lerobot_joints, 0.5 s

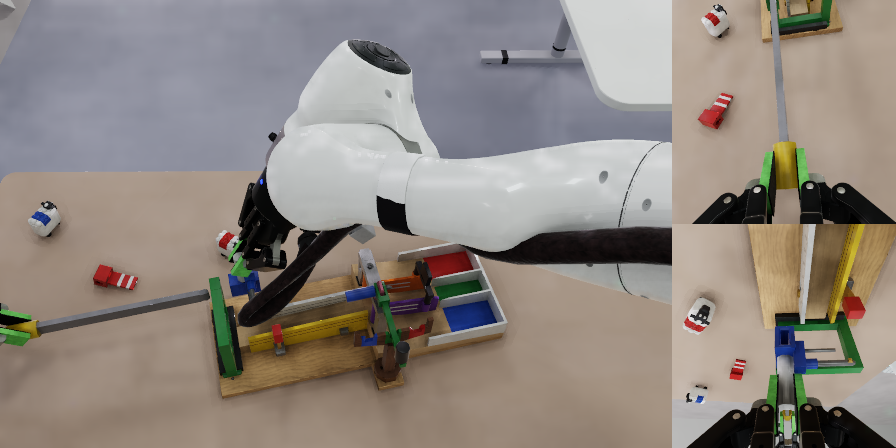R joints 31 24 15 -92 24 131 111, 474 163 141, -11 49 -87, -98 -21 0, 17. L joints -49 -53 78 -147 7 126 95, 409 456 86, 15 -71 -69, -98 -21 -1, 22. Camera -13 47 836, 62 -1 -79, -2 -100 0
{"right_j1.pos": 31.2, "right_j2.pos": 24.2, "right_j3.pos": 15.2, "right_j4.pos": -92.4, "right_j5.pos": 24.4, "right_j6.pos": 130.6, "right_j7.pos": 111.2, "right_grip.pos": 19, "left_j1.pos": -49.5, "left_j2.pos": -53.3, "left_j3.pos": 78.0, "left_j4.pos": -147.2, "left_j5.pos": 6.7, "left_j6.pos": 126.5, "left_j7.pos": 95.5, "left_grip.pos": 25}

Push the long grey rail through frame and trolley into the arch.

{"right_j1.pos": 31.3, "right_j2.pos": 25.5, "right_j3.pos": 15.3, "right_j4.pos": -93.3, "right_j5.pos": 24.7, "right_j6.pos": 133.0, "right_j7.pos": 110.1, "right_grip.pos": 0, "left_j1.pos": -49.8, "left_j2.pos": -52.8, "left_j3.pos": 78.6, "left_j4.pos": -147.4, "left_j5.pos": 7.2, "left_j6.pos": 127.4, "left_j7.pos": 95.7, "left_grip.pos": 0}
